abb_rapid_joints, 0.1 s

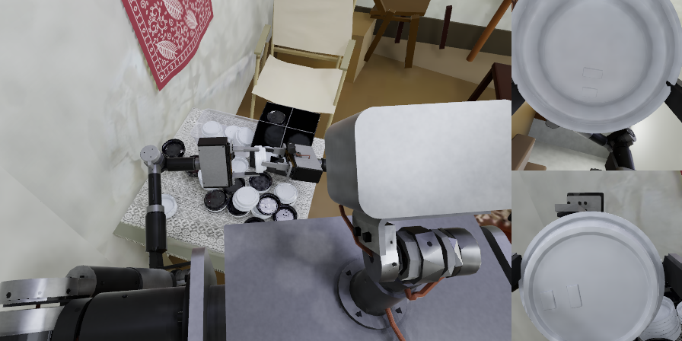R joints 118 -101 -89 -51 94 81 -81, 502 50 212, 9 97 22, 93 -1 -37, 79. L joints -105 -104 85 -88 -77 97 -33, 485 81 209, -5 -100 2, 37 0 93, 79. Camera -70 126 965, 57 -5 -82, -8 -100 0
T_ROB_R: MoveAbsJ [117.7,-101.0,-89.3,-50.7,94.4,80.7,-80.9], vmax, fine, tool0;
T_ROB_R: g_MoveTo 79.3;
T_ROB_L: MoveAbsJ [-104.7,-104.1,85.0,-87.7,-77.1,97.1,-33.2], vmax, fine, tool0;
T_ROB_L: g_MoveTo 78.7;

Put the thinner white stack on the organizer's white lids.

T_ROB_R: MoveAbsJ [117.7,-101.0,-89.3,-50.7,94.5,80.7,-81.0], vmax, fine, tool0;
T_ROB_R: g_MoveTo 74.0;
T_ROB_L: MoveAbsJ [-104.7,-104.1,84.9,-87.4,-77.4,97.0,-32.6], vmax, fine, tool0;
T_ROB_L: g_MoveTo 82.0;
